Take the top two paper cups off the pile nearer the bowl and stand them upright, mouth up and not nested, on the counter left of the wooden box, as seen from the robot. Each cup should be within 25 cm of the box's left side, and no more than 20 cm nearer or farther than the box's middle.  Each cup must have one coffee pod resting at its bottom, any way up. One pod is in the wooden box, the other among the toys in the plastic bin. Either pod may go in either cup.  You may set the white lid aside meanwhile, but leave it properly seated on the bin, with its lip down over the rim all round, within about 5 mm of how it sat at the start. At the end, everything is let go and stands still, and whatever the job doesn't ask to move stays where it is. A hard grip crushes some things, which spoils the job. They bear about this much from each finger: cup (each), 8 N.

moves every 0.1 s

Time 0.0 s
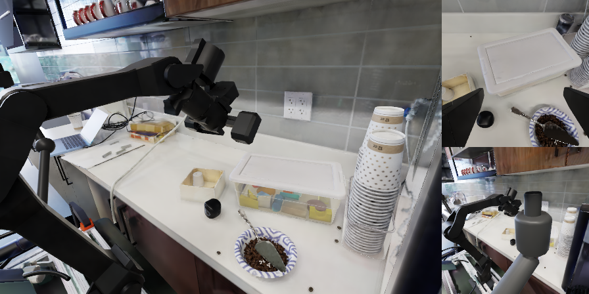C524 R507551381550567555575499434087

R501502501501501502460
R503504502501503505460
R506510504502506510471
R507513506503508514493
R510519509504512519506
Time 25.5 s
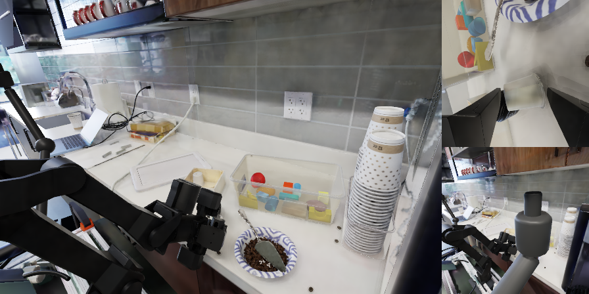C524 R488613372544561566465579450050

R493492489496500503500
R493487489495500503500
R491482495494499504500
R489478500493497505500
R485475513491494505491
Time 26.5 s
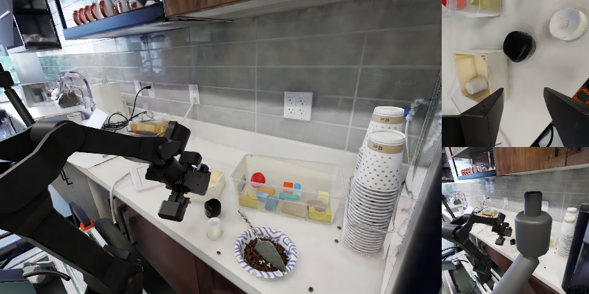C524 R470596391515584553476555420042

R462500553490476502500
R460503552491475501500
R460506552491474500500
R461506552491474499500
R461507551491475499500
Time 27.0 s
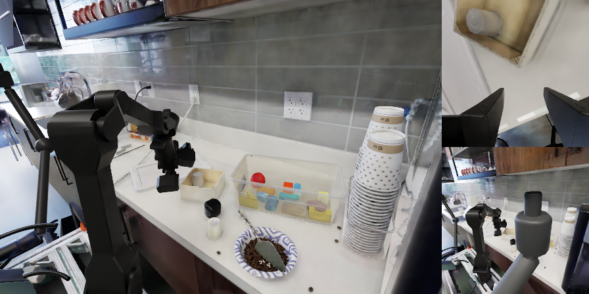C524 R451599417493592540514540410042

R462507550492476498500
R467510548493480497500
R471515545493484497500
R476519540495490498500
R481522536496494498500
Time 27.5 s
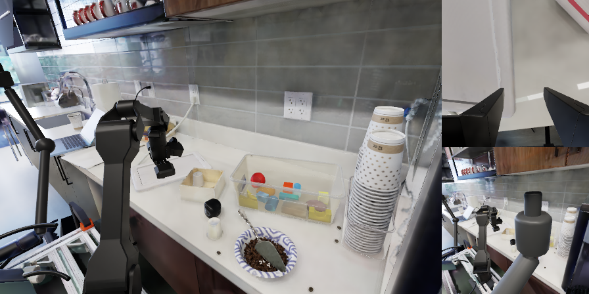C524 R436607440486596525541529413042

R487521529497497498500
R491519523
R495514515498500499500
R496508510
R499503505
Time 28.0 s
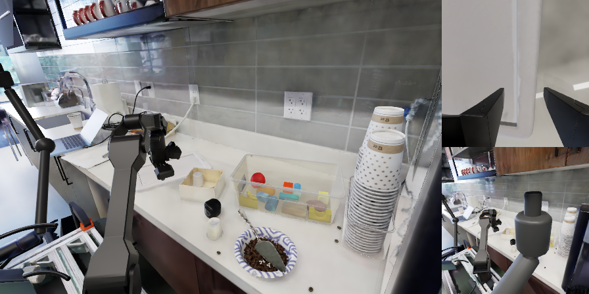C524 R433614448488597522543525413042

hold
hold
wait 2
R500502500
R499503500
R500505499
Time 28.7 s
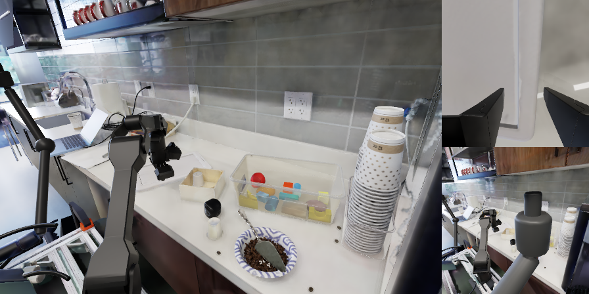C524 R433615449488597522543525413042

R500505499
R500505500
R500505499
R500505500
R500506500
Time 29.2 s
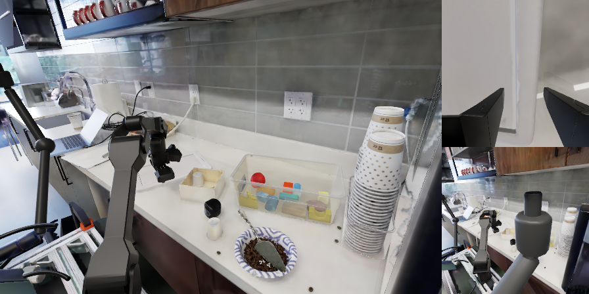C524 R433617448488597522543525413042

R500503500
R500504499
R500504499
R501505499
R500505500
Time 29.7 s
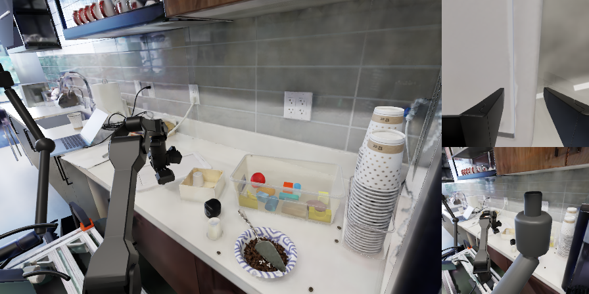C524 R433619448488597522543525413042

R500504500
R500503500
R500504499
R500504500
R500505500
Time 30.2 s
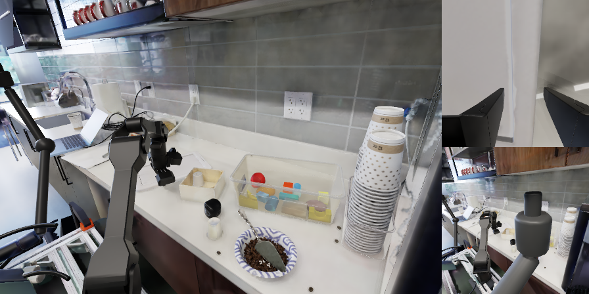C524 R433621448488597522543525413042

R500504500
R500505499
R501505500
R500500500
R500500500
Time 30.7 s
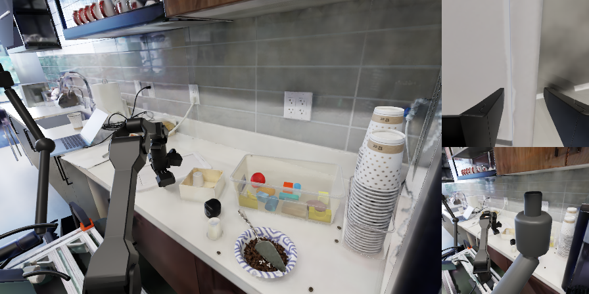C524 R433622448488597522543525413042

hold
hold
hold
hold
R500501500500500500460
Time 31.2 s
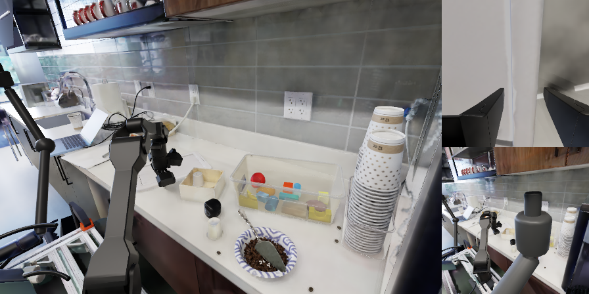C524 R433622448488597522543525413034

R500502500500500500460
R500502500500500500473
R500501500500500500479
R500502499500500500479
R500502499500500500479
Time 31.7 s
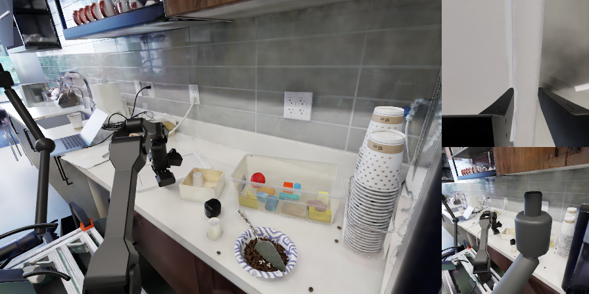C524 R433622448488597522543526414022

hold
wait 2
R500497500
R500495500
R501488500501500501490
R500481501503500501490
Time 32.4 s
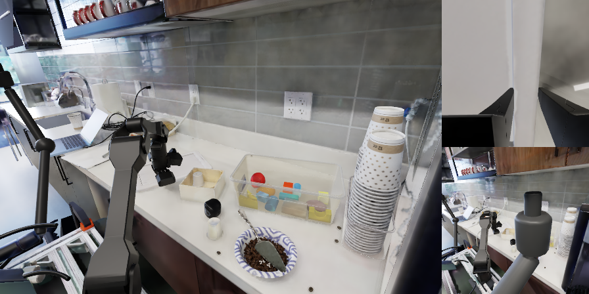C524 R433620448488597522543525413021

R503470501505500502490
R506463500506500503490
R511456499506500503490
R516452498506501503490
R524452496506503503490
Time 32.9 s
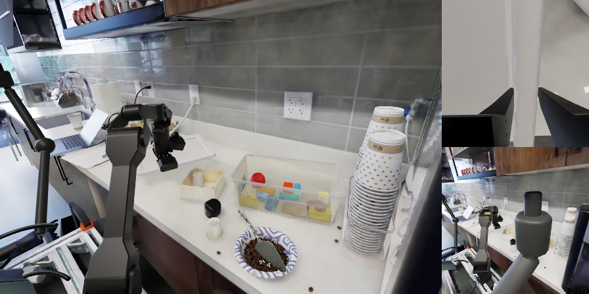C524 R438601448484594531540535415021

R533456494506505503490
R542465489504509502490
R547472486503511501490
R553482483501515500490
R556487481500517500490
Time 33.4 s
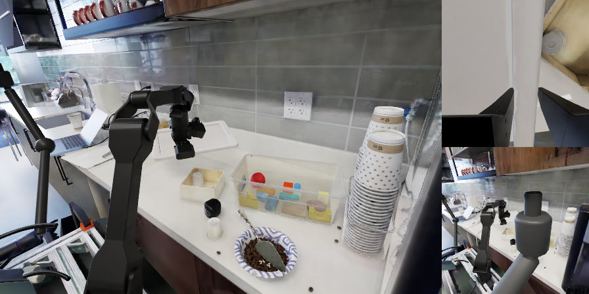C524 R461587441488592538523540411021

R558490478500518500490
R557491475500517500490
R554493471500517500490
R552494468499517500490
R549496463499516500490
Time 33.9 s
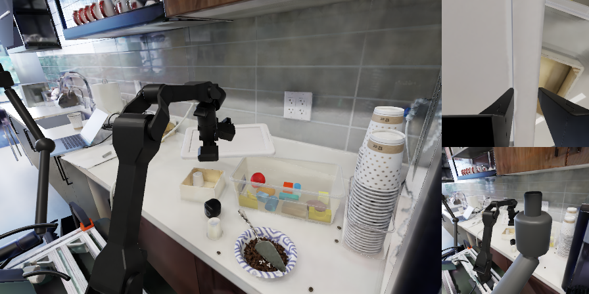C524 R488584427500592538496538408021

R547496460500515500490
R546498457499515500490
R546498457499514500490
R544500460499513500490
R541503462499513500490
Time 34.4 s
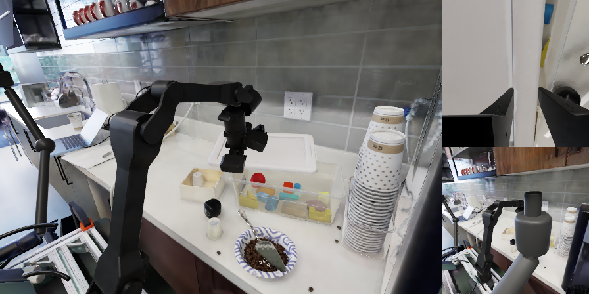C524 R511584406509593535472536411021

R536507469498510499490
R531510474497507499490
R522510483497504499490
R515511490497503500490
R509509495
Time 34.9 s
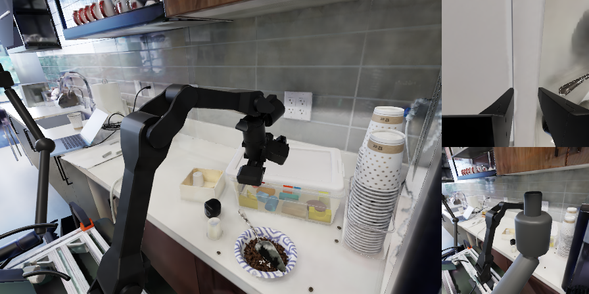C524 R522589396513595529464532412021

R506506498499500499490
R503502499
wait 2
R500498500
R500498501
hold
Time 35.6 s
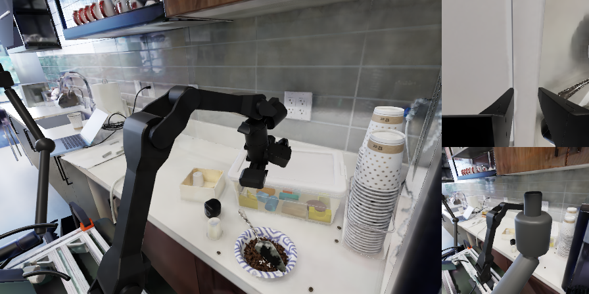C524 R524591395513595528464531412021

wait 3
R500501500
R500502500
R499506500
R499509500
R500508501
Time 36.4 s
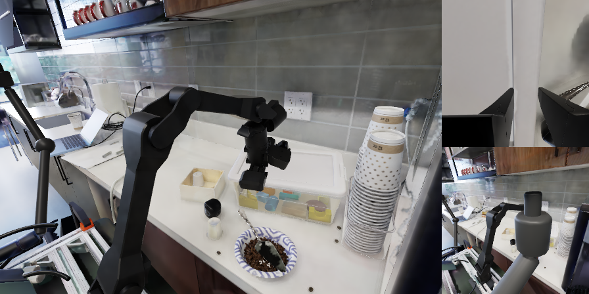C524 R524593395514595529464532412021

R501506501
R503504501499500501490
R504503502
R504501502498500502490
R503502501497500502490
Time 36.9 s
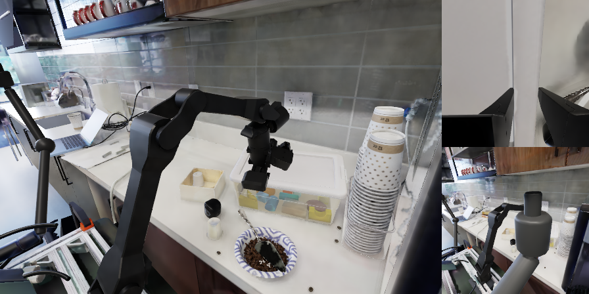C524 R525594396512596527464530412021

R501503500496500503490
R500504500496500503490
R499503499497500502490
R498503499498500502490
R498502499
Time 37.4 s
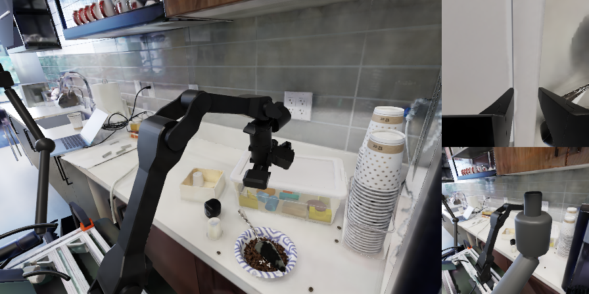C524 R525594396509597523463525410021

R498502499500500501490
R498502499
R499502499
R499502499
R499502500
R499502500
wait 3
R500500499500500500521
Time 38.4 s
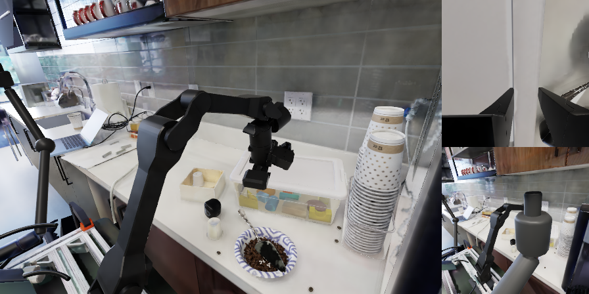C524 R525594396509597523463525410022

R500498500501500500521
R499499500500500500519
R500498500
R501494500
R501490501
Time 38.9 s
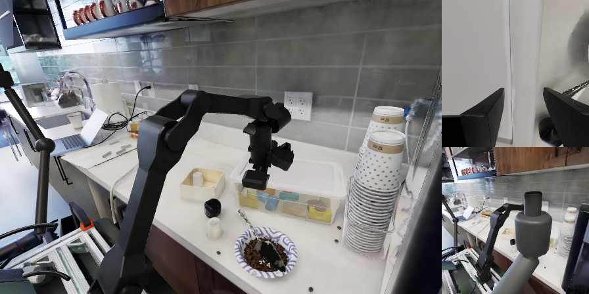C524 R525594396508597523463524410042

R501484501
R501479500
R501482500
R500486501
R500493500
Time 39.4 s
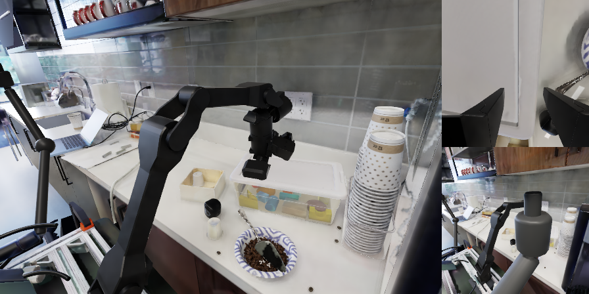C524 R525587396508597523463524410042

R501496500
R501498500
R501497501
R500498500
R500498500
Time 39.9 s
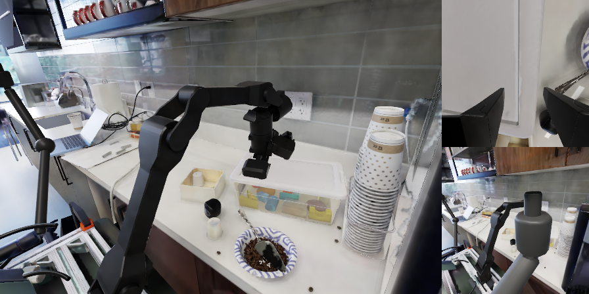C524 R525586396508597523463524410042

hold
hold
hold
R501498499502503499540
R501497499504505499540
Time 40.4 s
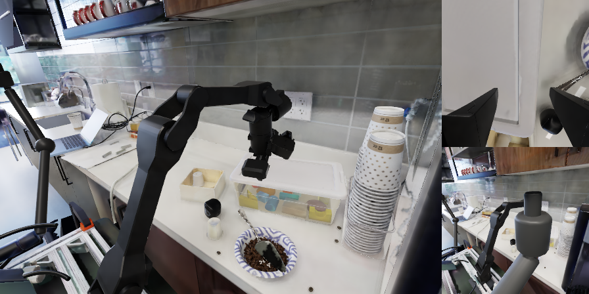C524 R525586396509597524461526412067

R503494497507510499530
R503491495510514498508
R505486494515520497500
R505484493518523497500
R507483490520525496500
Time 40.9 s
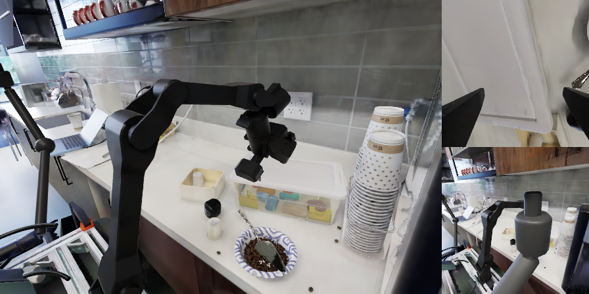C524 R527580393525588540439546436085

R508482490522526495500
R510483489522527496500
R512484488522526497500
R517486485523526497500
R519488483524525497500
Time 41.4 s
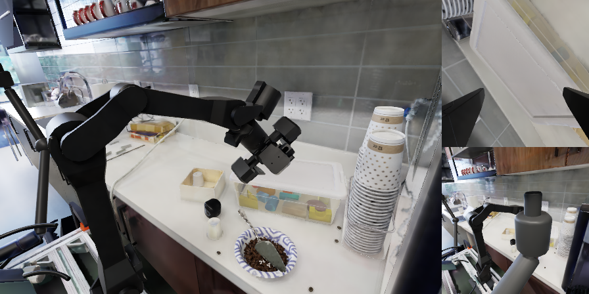C524 R533573388550570551426565484085

R521490482525524498500
R523490481525523498500
R524491482526522497500
R524490481526521496500
R523491480526520496500
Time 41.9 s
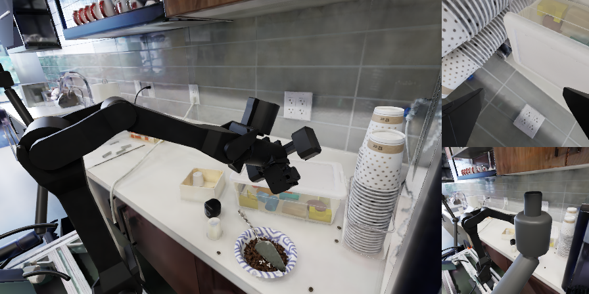C524 R546567378577541550437562547085

R523490480527518496500
R523490481527517494500
R523491481527516494500
R523491480527514493500
R523491480527513492500
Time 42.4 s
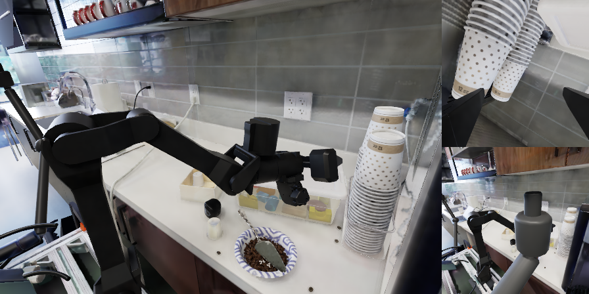C524 R558562368592510537462536585085

R521491481526511491500
R520491482525510490500
R517493484520508492500
R514494488516505493500
R509496492511503495500
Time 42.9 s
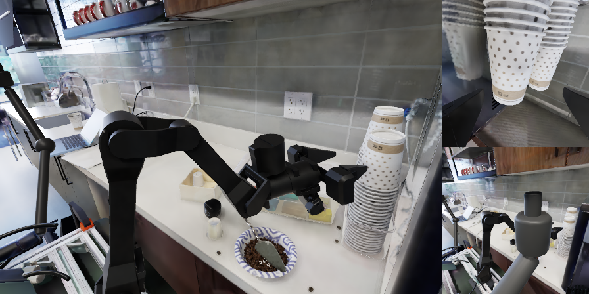C524 R567559360597486522479507597085

R506497495507502496500
R503499497503501498500
hold
hold
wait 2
R503500500
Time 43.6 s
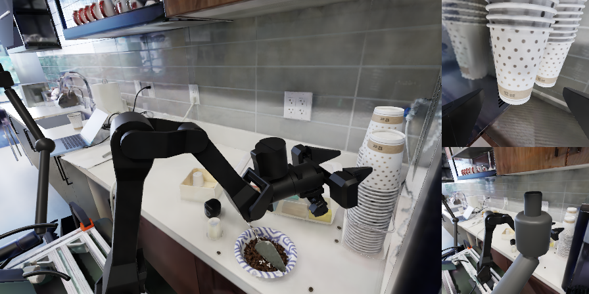C524 R568558359596483520481504598085

R506499500
R513497500
R519497502
R525497503500501500500
R528498504
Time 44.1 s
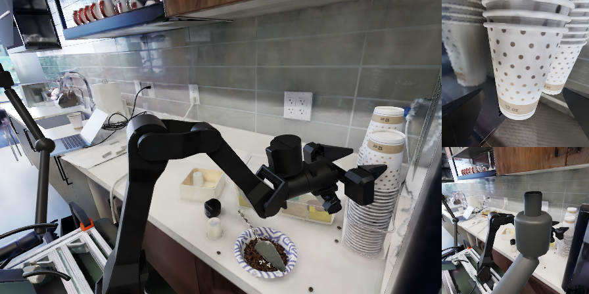C524 R577558360597483519481504598085

R526498504
R524499505
R518500504
R513499503
R507499502
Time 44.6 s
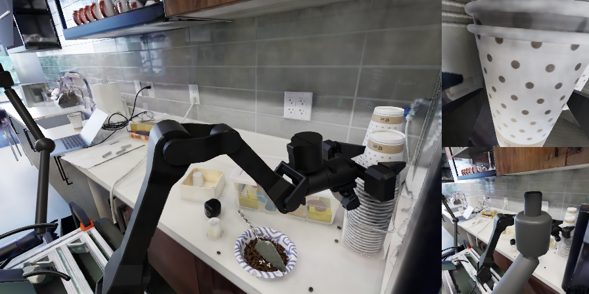C524 R586558361597483519482504598085

R505499501
R503500500
hold
hold
hold
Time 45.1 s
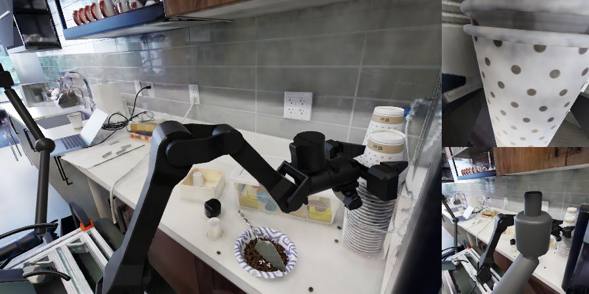C524 R587558361597483519482504598085

R500499500500500500484
R500499500500500499484
R500499500500500499495
hold
hold
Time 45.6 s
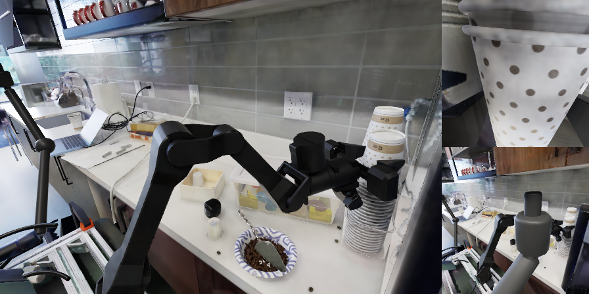C524 R587558361597483519482504598070

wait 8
R500499500
R500498499
R500490499
R500484500
R499473501
R499465501
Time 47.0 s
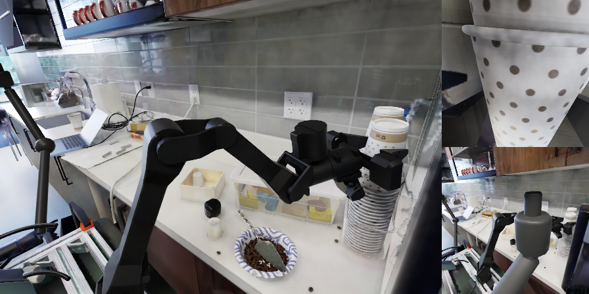C524 R587550361597483519482504598070

R499457500
R499453500
R499457500
R499463500
R499476500
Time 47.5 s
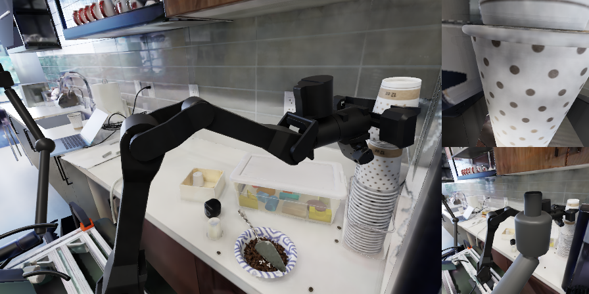C524 R587530361597482519482503598070

R499484500
R499492500
R500497500
hold
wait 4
R495499503499499500500
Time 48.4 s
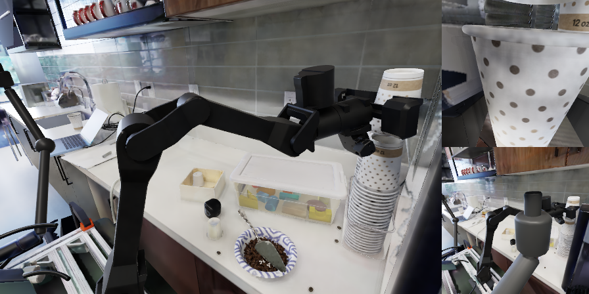C524 R587527361597482519482504598070

R491499506497497501500
R480500512493494501500
R472501518490492500500
R462503527484490498500
R456506534480489497500
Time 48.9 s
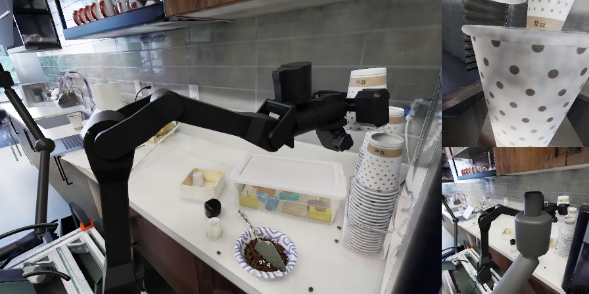C524 R573526370593486534469521593070

R452510539477488494500
R451512540476488493500
R451515541474488491500
R451514541474488489500
R452516542475487487500
